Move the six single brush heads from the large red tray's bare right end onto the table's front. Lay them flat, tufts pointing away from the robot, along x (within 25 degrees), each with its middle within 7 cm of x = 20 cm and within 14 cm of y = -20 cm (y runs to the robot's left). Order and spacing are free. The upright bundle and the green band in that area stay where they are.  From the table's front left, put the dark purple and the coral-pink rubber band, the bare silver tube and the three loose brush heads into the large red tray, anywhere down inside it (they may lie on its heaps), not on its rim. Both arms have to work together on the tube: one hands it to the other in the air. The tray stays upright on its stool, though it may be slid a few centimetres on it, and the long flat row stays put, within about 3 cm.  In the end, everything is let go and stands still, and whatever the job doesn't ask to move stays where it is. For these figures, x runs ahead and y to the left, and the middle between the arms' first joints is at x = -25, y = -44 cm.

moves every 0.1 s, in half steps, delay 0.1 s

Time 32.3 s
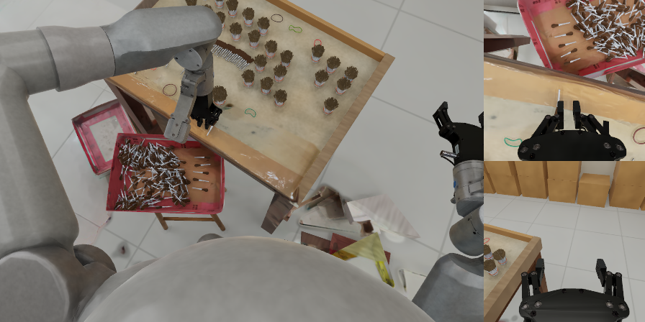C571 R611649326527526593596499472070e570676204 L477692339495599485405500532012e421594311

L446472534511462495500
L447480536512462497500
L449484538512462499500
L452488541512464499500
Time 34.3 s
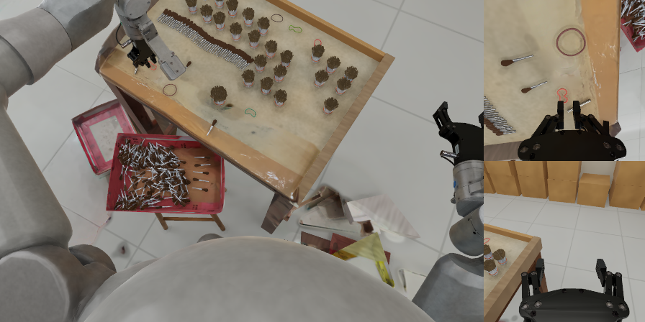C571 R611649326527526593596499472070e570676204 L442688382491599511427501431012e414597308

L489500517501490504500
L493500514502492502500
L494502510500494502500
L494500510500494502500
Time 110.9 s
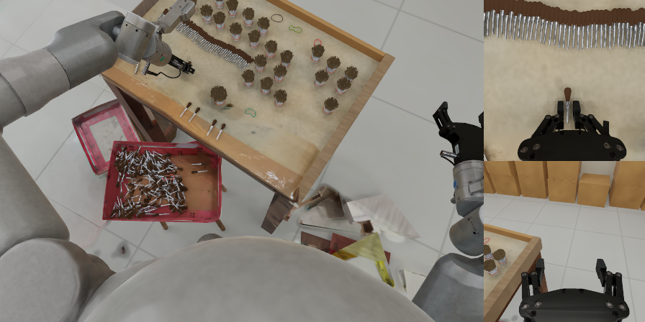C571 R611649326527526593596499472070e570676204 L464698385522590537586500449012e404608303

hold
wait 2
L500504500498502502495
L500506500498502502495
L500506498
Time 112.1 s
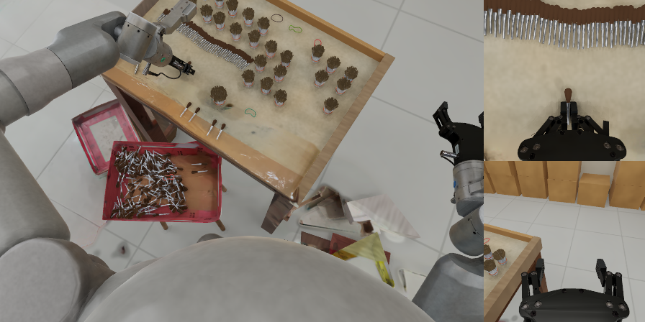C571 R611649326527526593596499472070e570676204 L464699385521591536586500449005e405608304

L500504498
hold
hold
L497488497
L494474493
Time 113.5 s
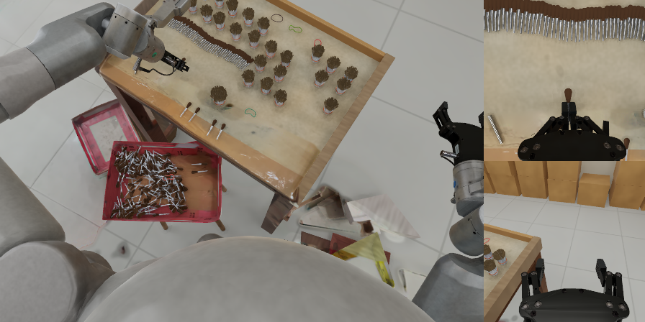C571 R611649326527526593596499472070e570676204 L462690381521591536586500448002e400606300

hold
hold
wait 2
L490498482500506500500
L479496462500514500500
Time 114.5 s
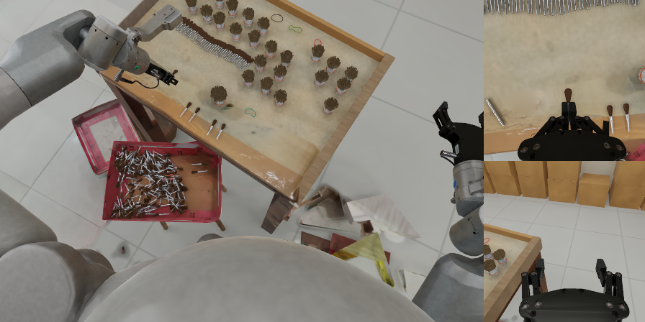C571 R611649326527526593596499472070e570676204 L455689368527591531575501434002e390607288

L465504434500524500500
L466506438498524500499
L468510439498524498499
L468514437498524498499
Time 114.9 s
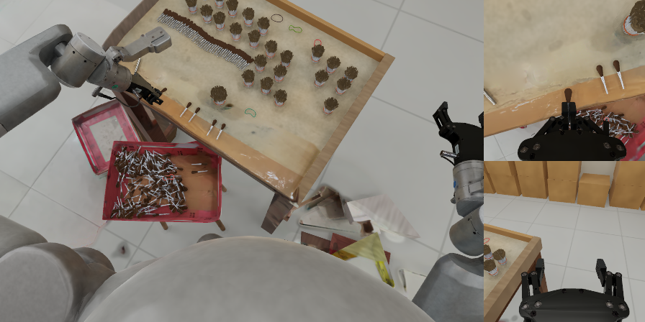C571 R611649326527526593596499472070e570676204 L449689357532591526563501422002e383609278

L469516441498522500499
L471524443498524500499
L471530441498526500499
L472530449498522500500
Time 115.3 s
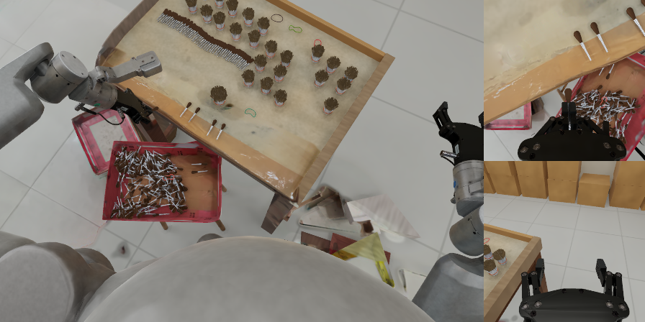C571 R611649326527526593596499472070e570676204 L443693346536591520548501412002e379611269

L478540454498522500500
L477552452498526502500
L476550454497522503499
L479556462497520503499
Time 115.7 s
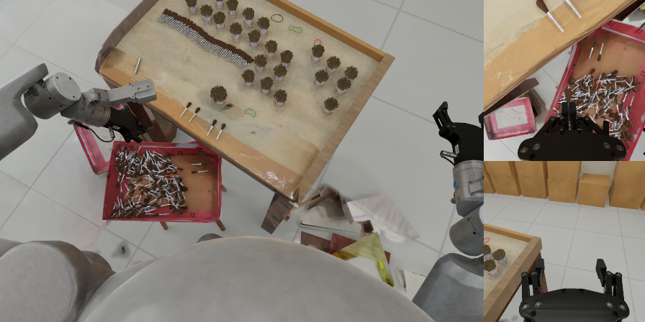C571 R611649326527526593596499472070e570676204 L439700337538591514531501405002e377611264

L482564465497522503500
L482568463497524503500
L483570469497522503500
L485574470497520505499
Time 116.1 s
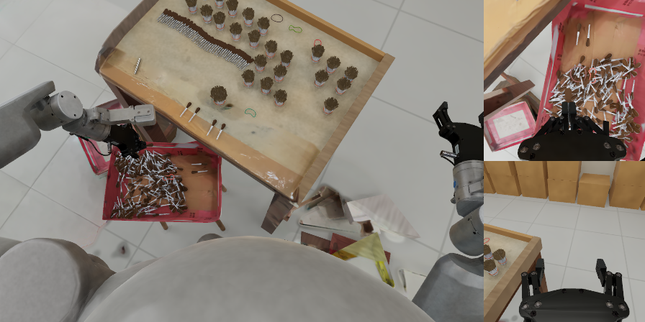C571 R611649326527526593596499472070e570676204 L436714329539592506514500401002e378611267

L485574470499522504499
L489546480498514502499
L489542486497508503499
L494544489500508502499
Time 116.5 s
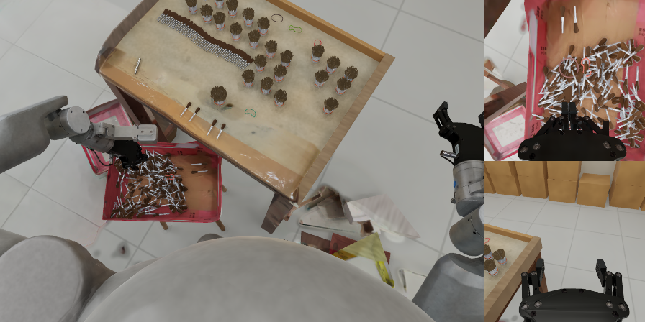C571 R611649326527526593596499472070e570676204 L435723326538592502504500400002e380610272

L493548485498508502499
L493540485498508502499
L494532491498506502500
L494526491
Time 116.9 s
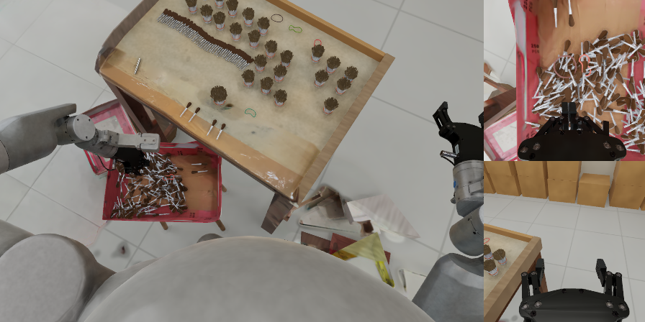C571 R611649326527526593596499472070e570676204 L434731324538593500499501400002e383611278

L494518493498504500499
L495516495
L497514497
L497514497
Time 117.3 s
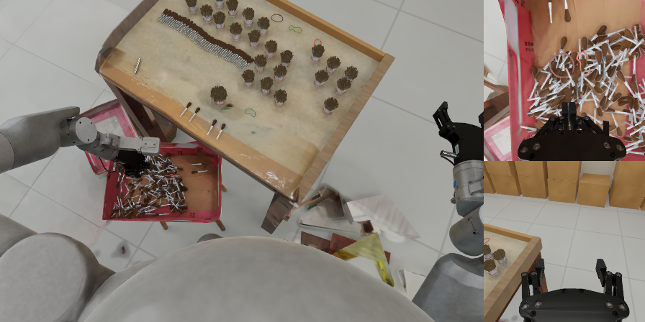C571 R611649326527526593596499472070e570676204 L434734324538592499497500400002e384611281

L497514497
L495514497
L497514497
L497508497
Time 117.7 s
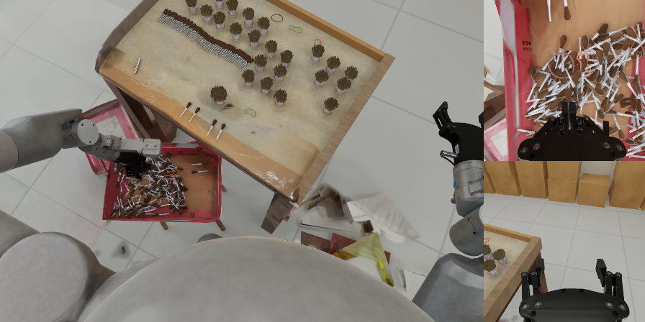C571 R611649326527526593596499472070e570676204 L433737324538592499497500400002e385612282

L497504497e497506497
L498502498
L494504493
L494504493
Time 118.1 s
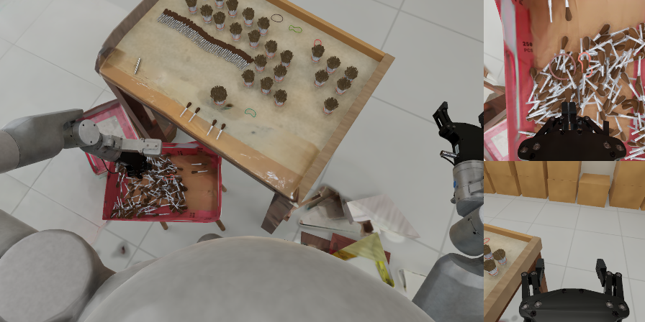C571 R611649326527526593596499472070e570676204 L434737324538592499497500400002e385612282

L495502497
hold
hold
hold
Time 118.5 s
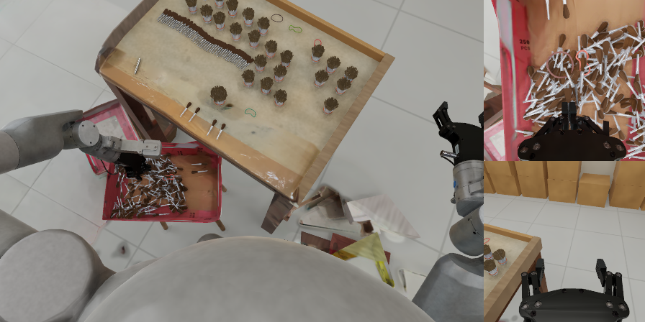C571 R611649326527526593596499472070e570676204 L433737323538593499497500400002e385612282

hold
L500500500500500502514
L500500500500500502512
L504500499500502500509
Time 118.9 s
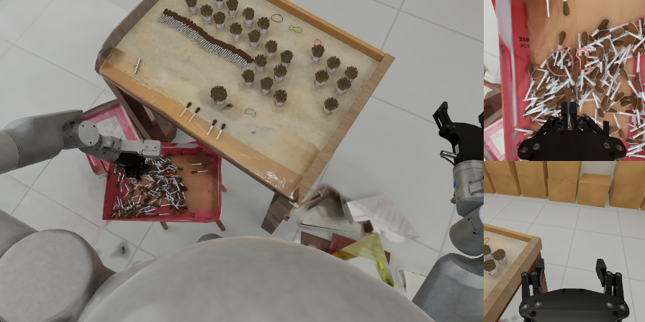C571 R611649326527526593596499472070e570676204 L433737323537593499497500400007e385612282

hold
hold
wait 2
L504480501500500498500
L506460501501498496500
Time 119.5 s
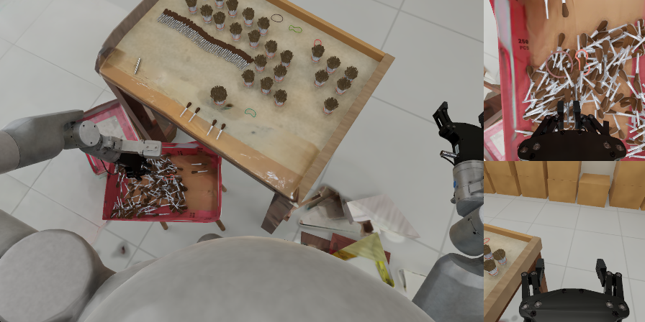C571 R611649326527526593596499472070e570676204 L433736323537593498496499400012e385612281

L527460502502494481500
L543470499500492471500
L545490498499490469500
L542502495499490469500
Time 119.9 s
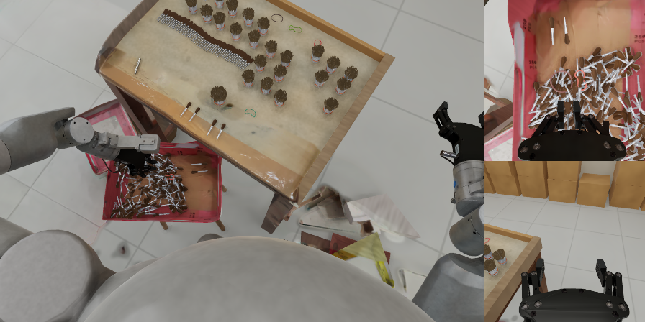C571 R611649326527526593596499472070e570676204 L440730323551586500500500400012e384611279

L545510490499492469500
L543512491500492473500
L525514491499496484500
L521514491499498488500
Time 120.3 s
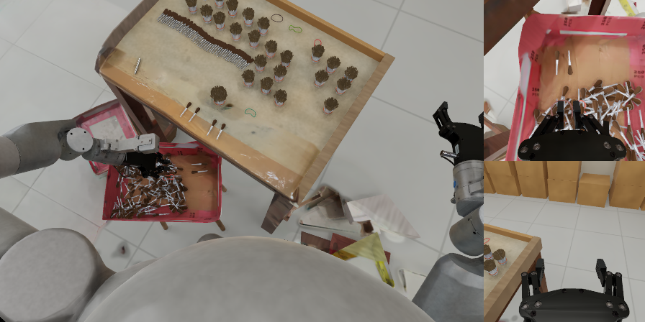C571 R611649326527526593596499472070e570676204 L450730323567574505506500400012e386614283

L523512495501496487500
L523512493499496488500
L517512494498498490500
L513510495499498494500e505516503
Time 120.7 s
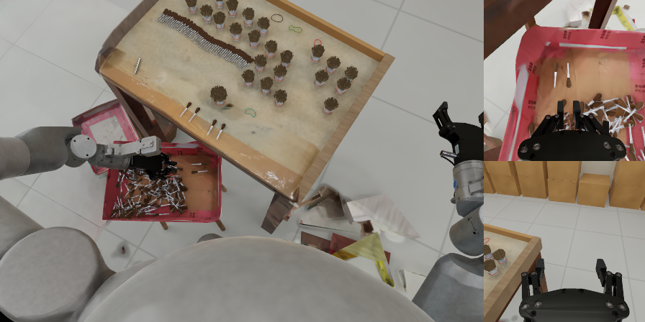C571 R611649326527526593596499472070e570676204 L455732323574566506509500400012e389617287

L509508496501498494500e502514498
L503506495
L503508495
L508504500499498496500
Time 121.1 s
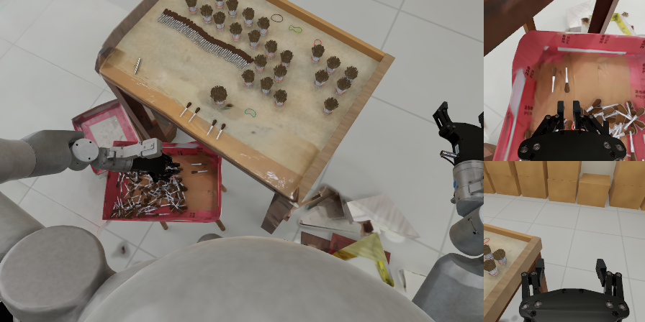C571 R611649326527526593596499472070e570676204 L457733322576564507509500400012e390619288

L510504500501498494500
L508506498
L503506497
hold
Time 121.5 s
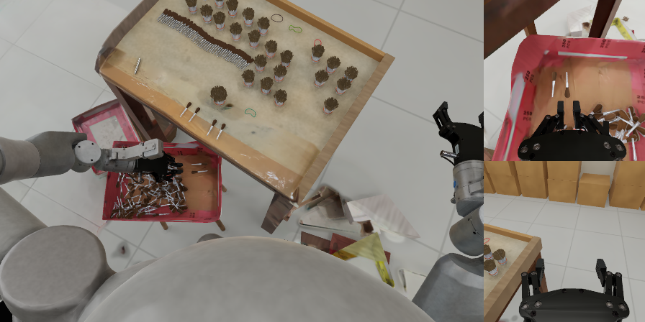C571 R611649326527526593596499472070e570676204 L459733322578562508510500400012e391620289

hold
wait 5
L529508502
L554514504
L560512501
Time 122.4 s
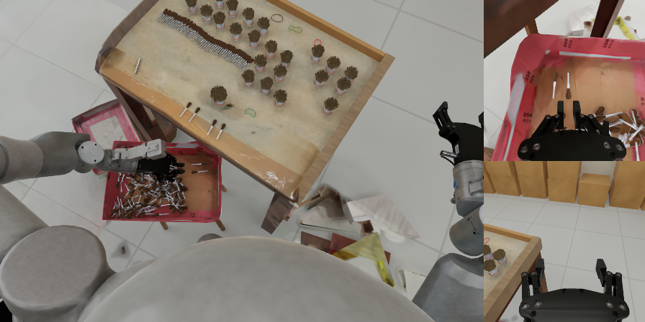C571 R611649326527526593596499472070e570676204 L461735323577563509511500401012e392621290

L546514502
L535518501500500498500
L529520502
L523516501
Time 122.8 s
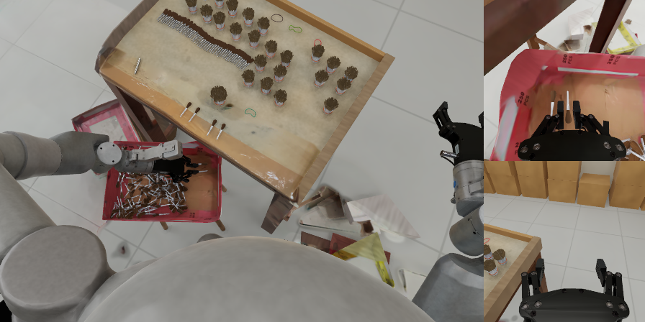C571 R611649326527526593596499472070e570676204 L470738323578562508511500401012e396625293

L519512502
L515510501
L513508501
L509504502
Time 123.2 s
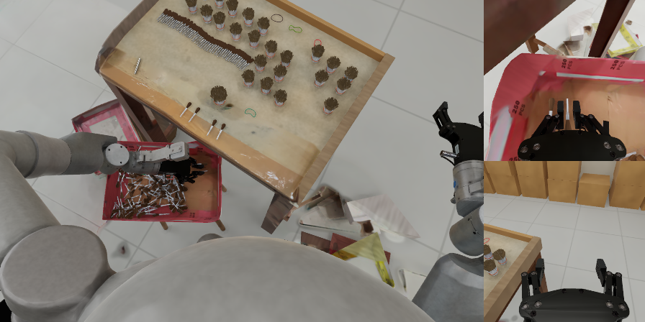C571 R611649326527526593596499472070e570676204 L473741323578562508510500401012e399627295

L505506503
L502510502
L504510501
L504510501
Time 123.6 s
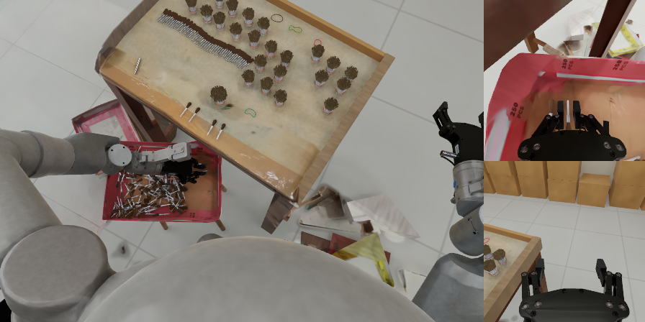C571 R611649326527526593596499472070e570676204 L474743323578562508510500401012e400629296

L502506502
hold
hold
hold
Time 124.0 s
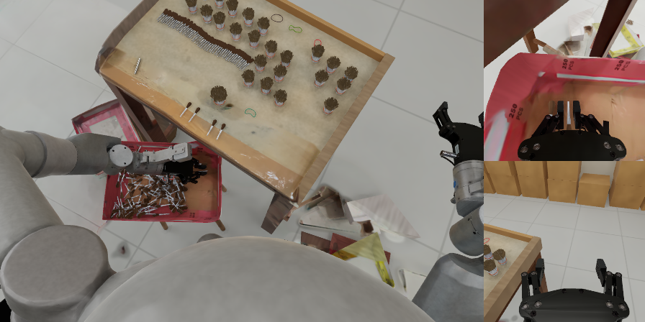C571 R611649326527526593596499472070e570676204 L475743324578562508510500401012e401630296

L500502500500500500495
L500504500500500500495
hold
hold
L499502496
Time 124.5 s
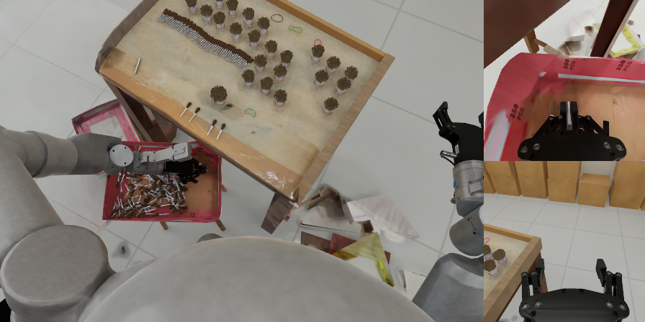C571 R611649326527526593596499472070e570676204 L475743324578561509511500401005e401630296

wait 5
L499502496498500500495
L499502496498500500495
hold
hold
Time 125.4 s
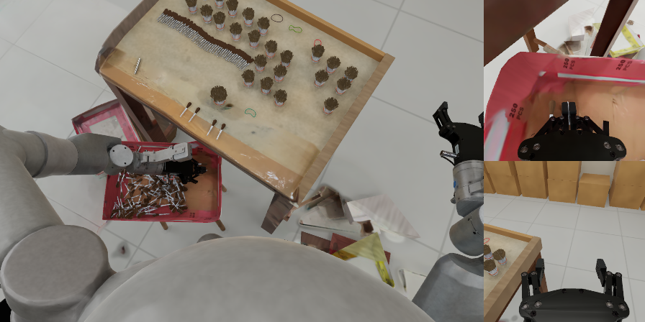C571 R611649326527526593596499472070e570676204 L475743324578561509511500401001e401629296

L491486498
L485472497
L470448504
L458434505
L469454509
